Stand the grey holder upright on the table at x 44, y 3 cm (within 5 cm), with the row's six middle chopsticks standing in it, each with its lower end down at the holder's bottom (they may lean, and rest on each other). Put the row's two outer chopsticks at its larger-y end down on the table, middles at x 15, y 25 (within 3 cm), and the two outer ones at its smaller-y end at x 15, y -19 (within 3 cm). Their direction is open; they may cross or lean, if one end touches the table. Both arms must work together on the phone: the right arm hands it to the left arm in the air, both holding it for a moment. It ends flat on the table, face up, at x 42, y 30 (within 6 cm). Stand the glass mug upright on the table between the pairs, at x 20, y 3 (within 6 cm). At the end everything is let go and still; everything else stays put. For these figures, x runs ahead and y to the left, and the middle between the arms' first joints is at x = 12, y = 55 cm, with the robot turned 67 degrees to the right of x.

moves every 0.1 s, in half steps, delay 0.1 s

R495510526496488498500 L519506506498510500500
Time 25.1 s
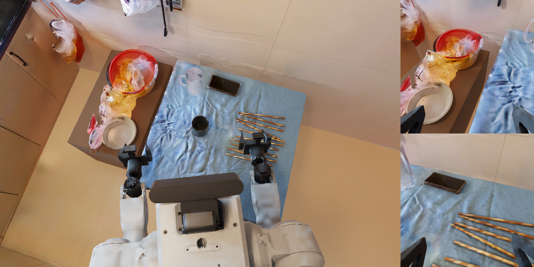C571 R556790348493536593600498508089e566779190 L428790334490536593599502510089e450778177

R492512554496478496500 L539512508498520500500
R494512574495472493500 L549514513498526502500
R500506580497472494500 L545512515496526502500
R498508576497470494500 L545512517496526502500
R498512574495472491500 L545512517498526502500
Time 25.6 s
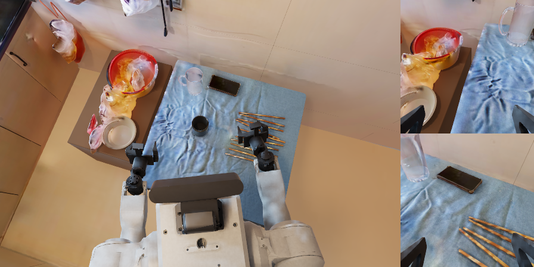C571 R553795360475541588596497528089e577782204 L439793337507538592600502491089e442779179

R496512574495472491500 L547512515498526502500
R494510576495472493500 L545512515498526502500
R500510578495472493500 L545512515498526500500
R502510579495472493500 L545512517496526500500
R502506579497474494500 L545512517496526502500
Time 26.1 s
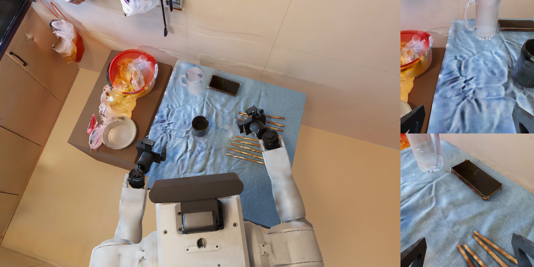C571 R549803376456550575585495553089e592783228 L452797341529541587595502468089e431780186

R502506579497474494500 L547508517498526502500
R500506578497472494500 L545510517498524502500
R502504577497474494500 L545512517498524502500
R508492557500484496500 L525506511500514500500
R508492555500486496500 L523504510500516500500
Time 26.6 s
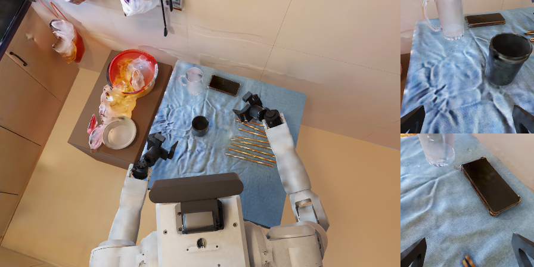C571 R547809391443557559570496571089e600778252 L464800345547544577585502447089e422782196

R500498534500488498500 L516504504498510500500
R500512540496484496500 L528512505496516502500
R502500534498488498500 L519504506498510500500
R503494551498484498500 L529504513500516500500
R506492543500488498500 L517504508500510500500
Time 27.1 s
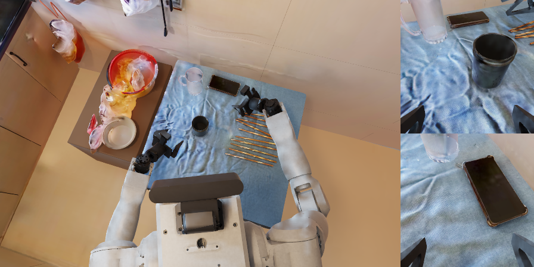C571 R545812399437560549560498580089e601774266 L470802347556545570578501437089e418782203

R503494553498486496500 L527512507498516500500
R504494541500488498500 L522502504498510500500
R499500544498484498500 L527504513498514500500
R502496538500488498500 L519502508500508500500
R501498548498486498500 L525506511500512500500
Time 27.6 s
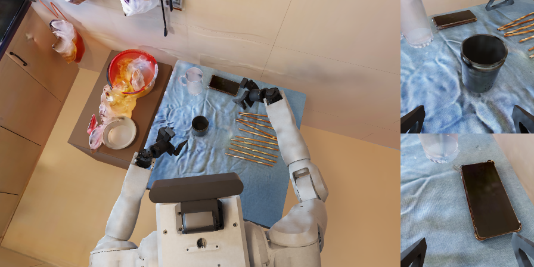C571 R545815407434564539550499587089e599769279 L476804349563546562570500429089e416782209

R498492540500488498500 L520502504500508500500
R497488530500494500500 L510504501
R493494533500490500500 L516504506498506500500
R490508539498484498500 L525508509498510498500
R490514541496486498500 L527506515500510498500
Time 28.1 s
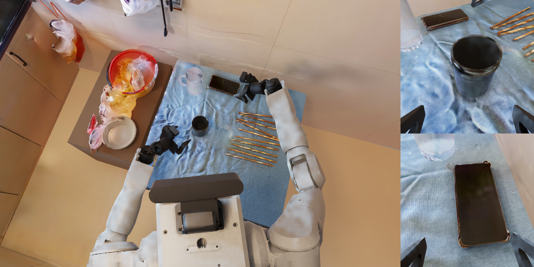C571 R545817414432567531541500591089e595764291 L480806351567548557565500424089e415783214

R488486537502490502500 L517502510
R487488527504494502500 L514504505
R492504515 L516504504
R491514507 L518506504500502498500
R490512503 L516502506
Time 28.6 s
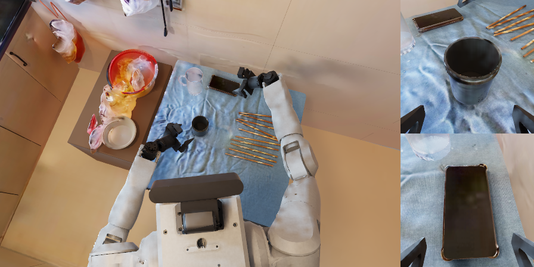C571 R543818421431567527535499594089e588759301 L484808353569548555563500422089e416783219

R490512503 L512500505
R491508507500498502500 L512502503
R491508507 L514504501498502500500
R491498509 L512502501
R493492507 L508496503
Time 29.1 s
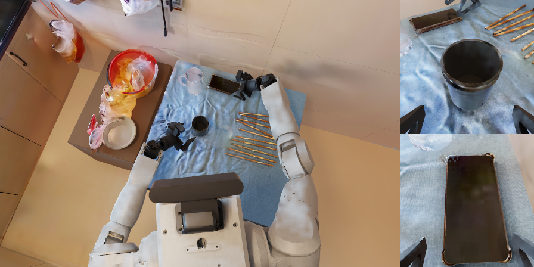C571 R542824420431568525535501594089e585759302 L486809355569548554561501421089e417784221

R495490506 L506498499
R500492504 L504500496
R500494504 L502502496
R500494504 L502500496
R498496502 L505500494
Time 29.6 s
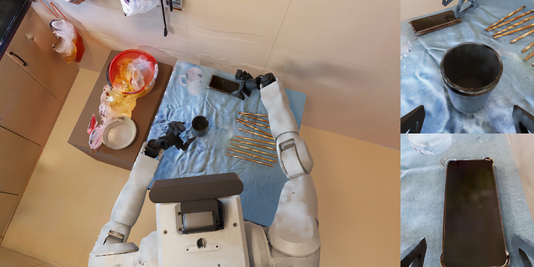C571 R541823421430567525535501594089e584758303 L487808356569548554561501421089e418784222

L502500496
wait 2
R493514507500498500500 L521506512
R488530517 L544514527
R482534516 L553522534
R475528511 L548512541
R483522506 L536514538
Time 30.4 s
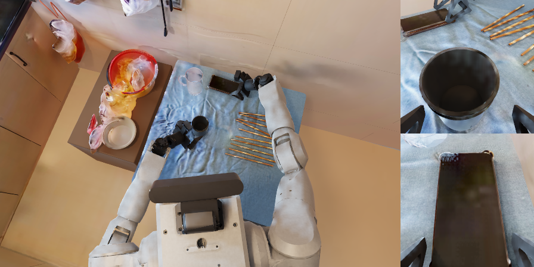C571 R540829423430567524534501594089e579756307 L495812358570548553561499420089e423785226

R489514505 L529514533
R498508504 L524512525
R502504502500500498460 L515504512502500498460
R502504500500500498460 L503498506502500498460
R502504500500500498460 L500500502500500500460
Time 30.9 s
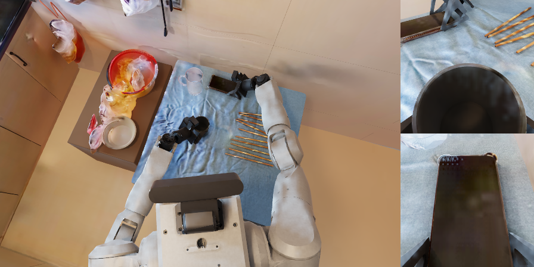C571 R537831424429566524533501594081e575754310 L501815364570547554561499421079e428786232

R502504500500500498460 L500502500500500500460
R502504500500500498460 L498500502500500500460
R502490500 L498488502
R502478500 L498476502
R502466500 L500464502
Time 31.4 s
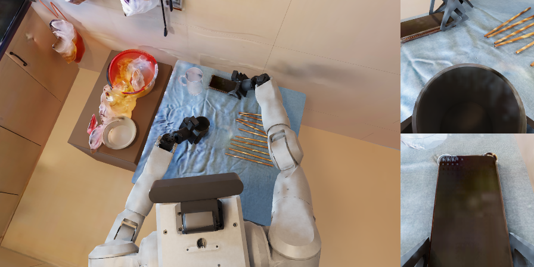C571 R537830424430568524533501594081e575754310 L501815364570548553561499421079e428786232

R502460500 L500458502
R508474503 L498470504
R508486503 L498486504
R504488504 L500494502
R502486504 L500494502
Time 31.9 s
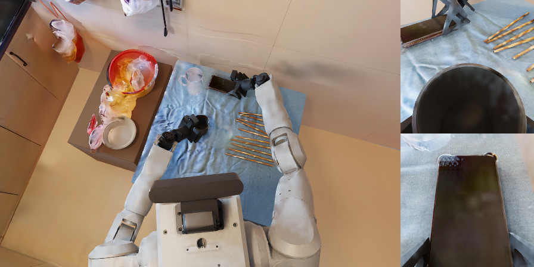C571 R537829423432569523533501594081e578756307 L501810364569548554561500421079e428786232

R499484506 L500494502
R500486504 L500494502
R502488504 L500496502
R502492504
hold
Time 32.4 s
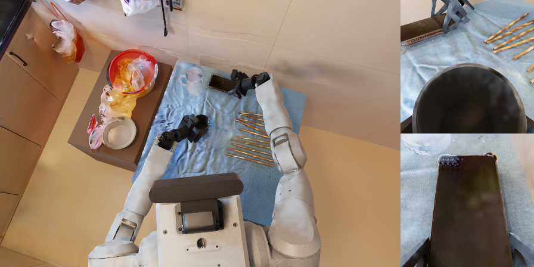C571 R537827423431568524533501594081e578756307 L501809364569548554561499421079e428786232

hold
hold
hold
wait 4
R498492484504498500490 L475494509500494500490
R495484467508496499490 L450490519500488500490
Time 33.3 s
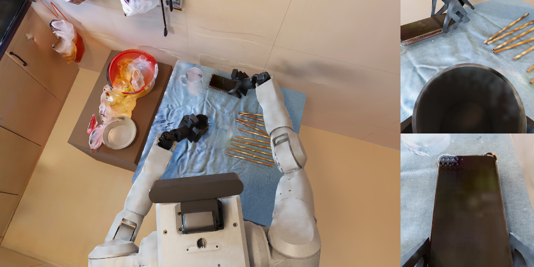C571 R537826424430568524533500594081e579757306 L500809365570548554561499421079e428786232

R499482456508496499490 L435494521500484502490
R508496446506496497490 L436506520500484502490
R508500444506496497490 L440512518498484500490
R503494450508494497490 L440516516498484500490
R499492450508494497490 L440520516498484500490
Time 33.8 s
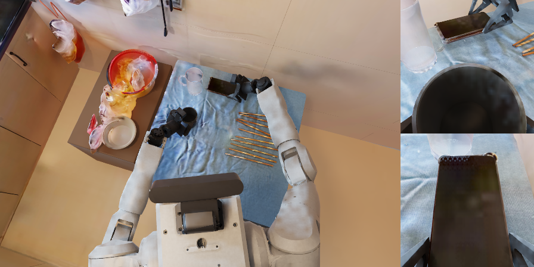C571 R535820414429566526528493596081e589763294 L485805373562546564571501430079e426786232

R496482457510496497490 L440520516498486500490
R497482455510496497490 L438520518498486500490
R497490451510494497490 L438520520498484502490
R495494449510494497490 L454530513498488502490
R495492451510494497490 L475536505498494500490
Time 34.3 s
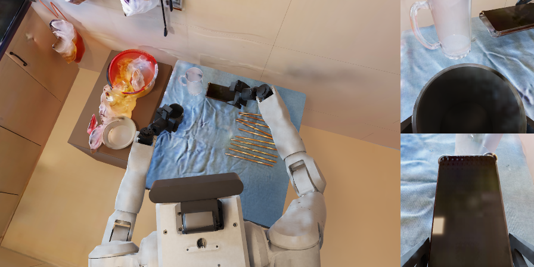C571 R533815404429564528523483596081e598767284 L468808379552547572580502440079e425786232

R491490451510494497490 L488540499
R491488455510494497490 L496542496
R491488455510494497490 L500530496
R491490455510496497490 L504516496
R489490453510496497490 L504508496498498500514
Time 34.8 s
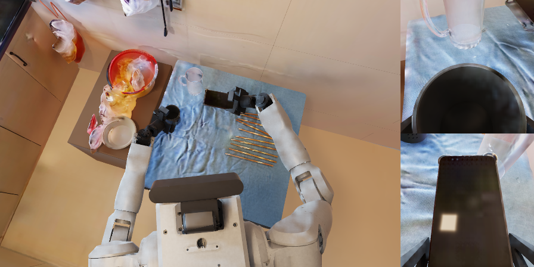C571 R530810393428562530518474595081e604769274 L464814379551547572582501442079e425786231

R487492452510494497490 L505508494498498500512
R485492452510494497490 L491496475498500500511
R485490454510494497490 L473484453
R483490454510494499490 L462480440
R482492456510494499490 L454486437
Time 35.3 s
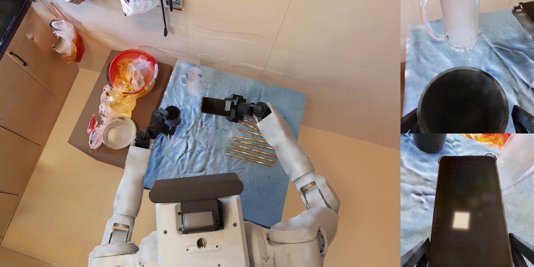C571 R526807383427560532513466593081e609769266 L463810375551545573581501442088e423785227

R482492456510494497490 L471480435503506506500
R480492456512494497490 L485474432507514511500
R478492456512494497490 L498474438512520517500
R477496451510494499490 L510474445518524524500
R475496453510494499490 L519474450518528524500
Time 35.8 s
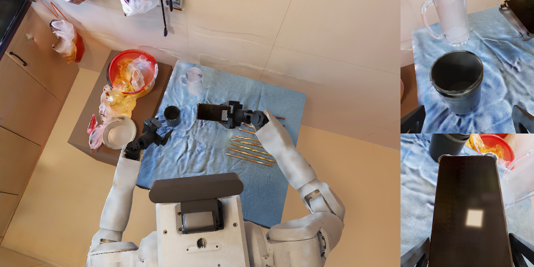C571 R521802374426558535508456590081e613769259 L458803361554545571575512435088e412782215

R475496453510494497490 L521472454518528522500
R475496453510494497490 L516472457518526524500
R472494455510496499490 L517472455518526524500
R472494457510496499490 L521472454518528522500
R472496455510494499490 L519474456518526522500
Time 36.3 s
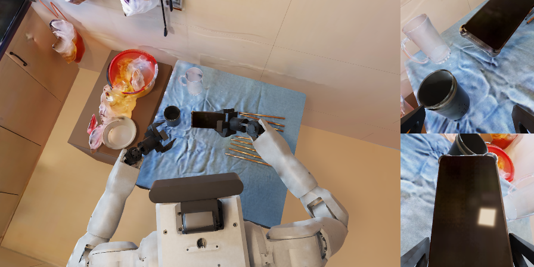C571 R515800364425555536503448585081e615770253 L465794350563545564552538423088e398775211

R474494455510494497490 L518474458518526524500
R474494455510494497490 L520472458520526524500
R474494455510494499490 L520470458520526522500
R474494457510494499490 L520470458518528522500
R474494455510494499490 L527480469516524520500
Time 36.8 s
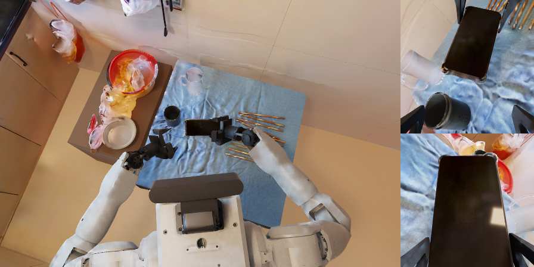C571 R509798354424553537498441580081e617769248 L471787339568547556523559422088e388768210

R476492459508496499490 L530488481514520518500
R481496470506498501490 L525488495511512511500
R488498479506498501490 L517496506506506505500
R491500485 L513508511
R491498485 L511510515
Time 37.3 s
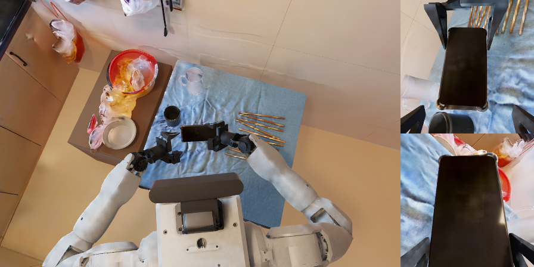C571 R505796348423552537495436577081e617769245 L478785334570550551506567426088e384766213

R491498485504500500490 L513510511
R493500487 L511508511
R491500485502498498490 L507508513
R493500487 L509508511
R495500489 L507508511
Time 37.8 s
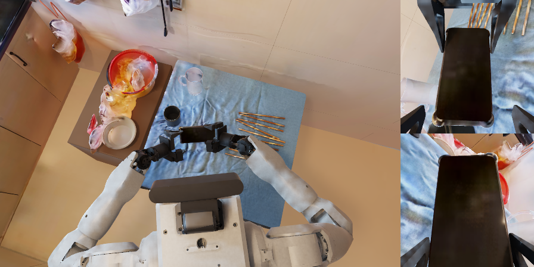C571 R503795346422551537494435575081e618769244 L481787336571550550506567426088e387768215

R497502492 L503506506
R499504494 L500504504
R499504494 L498502504
R498502496 L498502504
R498500496
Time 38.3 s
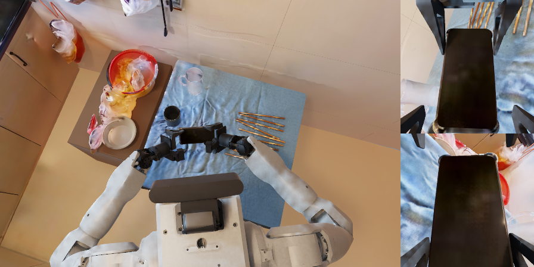C571 R502795345423551537493434575081e618769244 L482787337571549550506567426088e388769216

hold
hold
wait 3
L513508509
L524514517500500502500
L521508514
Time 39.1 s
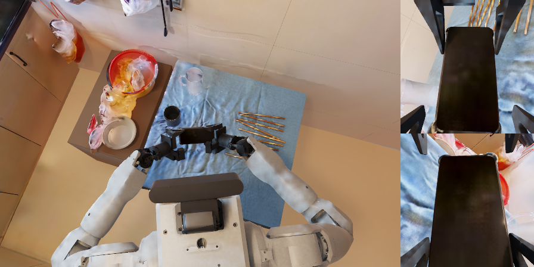C571 R502795345423551538493434575081e618769244 L483789338570550550506567426088e389770217

L512506517
L508512517
L506516519
L509508509
L507506507
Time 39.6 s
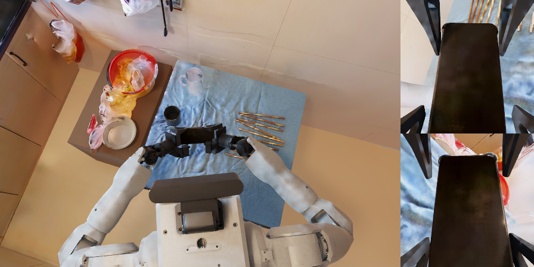C571 R502795345423551538493434575081e618769244 L486792342570551551506566425088e393772221

L505506509
L507508511
L507508511
L505508509
L503506506
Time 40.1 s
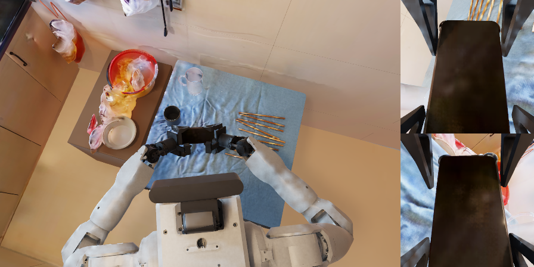C571 R502795345423551538493434575081e618769244 L487795344570551550506566425088e395773222

L502502504
hold
L502498500500502500460
L502498500500502500460
L500500500500500500460
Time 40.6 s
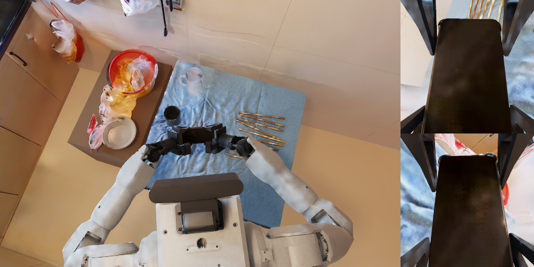C571 R502794345423551538493434575081e618769244 L488795345570551550505566425082e395774223

L500500500500500500460
L500500498498500500460
hold
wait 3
R500502500502500500514
R500500500502500500510
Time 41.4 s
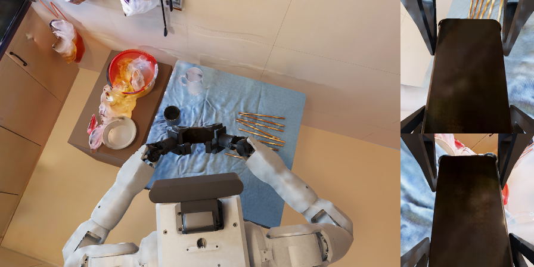C571 R502794345423551538493434575081e618769244 L488795345570551550505566425082e395774223

R498500500500500500509
hold
R502504502
R502504500
hold
R521494496
R541486490
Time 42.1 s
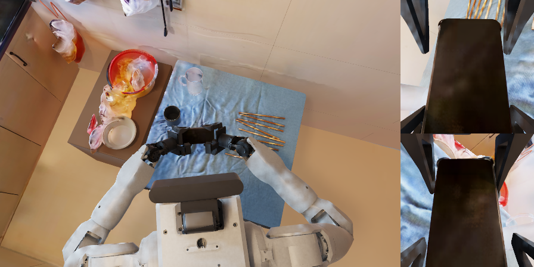C571 R502794345422550538493434575089e619769243 L488796344569552550505565425082e395774223

R556484486 L484510484492494497490
R560486484498502498500 L465524468484486494490
R558498482492506495500 L454530459481482492490
R557510476487508493500 L455544447479482492490
R555524475481510490492 L457538449479482490490
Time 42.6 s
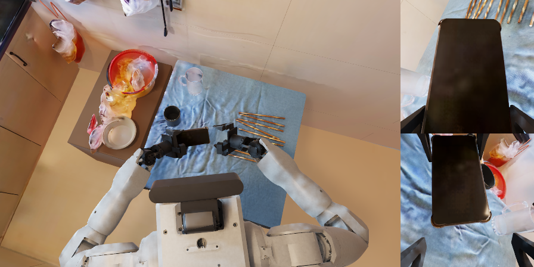C571 R515790342424552539495435576090e628762239 L481799340567554552515558420082e393772216

R555530477477512488492 L457530453481480490490
R550532481475516485490 L457532453481482492490
R548530481475516485495 L457532453479482492490
R546532481475516487491 L456532455479482490490
R550532483475516487494 L456532455481482490490
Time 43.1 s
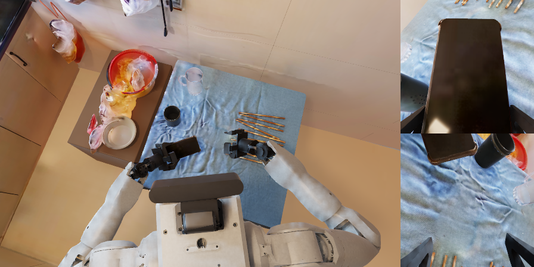C571 R528797338435567537500452588074e633757235 L469807329562558553534541415082e392769201

R550532481475516487492 L459534452481482492490
R550532481475516485495 L457532451479482492490
R550532483475516485492 L459534450479482490490
R550530483475516487495 L459534452479482490490
R552530485475516487492 L459534454479482492490
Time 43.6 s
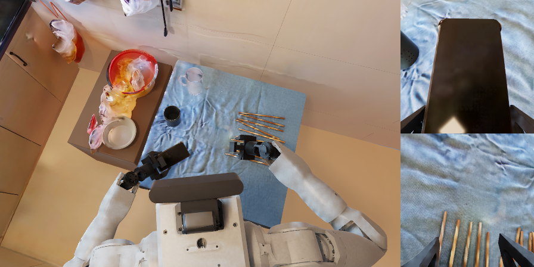C571 R539804334448580529509472595060e636754234 L457814320558562553551523417082e392765189

R552532483475516487494 L459534454479482492490
R552534485475516485495 L459534454479482490490
R548530487477516488500 L460534456481484490490
R533518493485510492500 L477526467488490495490
R527520491487508493500 L486526476492492497490
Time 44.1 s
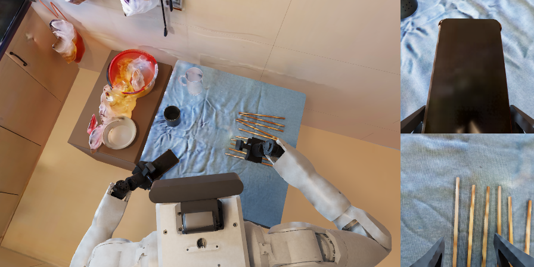C571 R550811330460590518520490597051e638751235 L446822310555566551564507423082e393761179

R527522491487508493500 L490526483492494495490
R529520495487508493500 L487526487492494495490
R519514496490506495500 L489518493496496498490
R510514499496504498500 L496516496
R506516499 L502514496
